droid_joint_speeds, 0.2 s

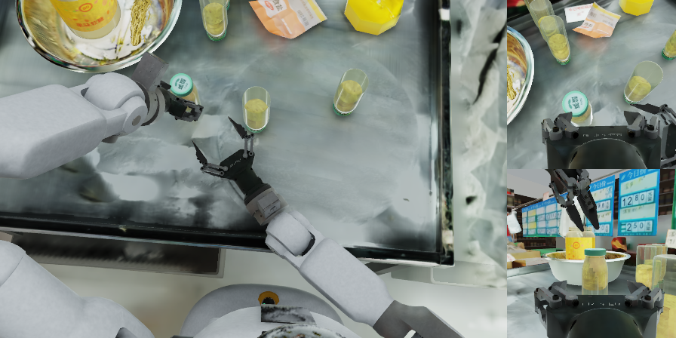R joints -59 77 -27 85 13 11 13, 474 174 120, 77 64 0, 64 -77 0, 95. L joints 109 48 -42 -111 -123 16 -5, 511 224 209, 43 -24 -87, -49 -87 0, 82. Camera 93 45 1263, 25 2 -97, 9 -100 0

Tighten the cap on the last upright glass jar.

[0.18, 0.00, -0.21, -0.11, 0.15, 0.06, 0.14, 0.07, -0.05, -0.04, 0.04, 0.00, -0.09, 0.01, -0.07, 0.19]
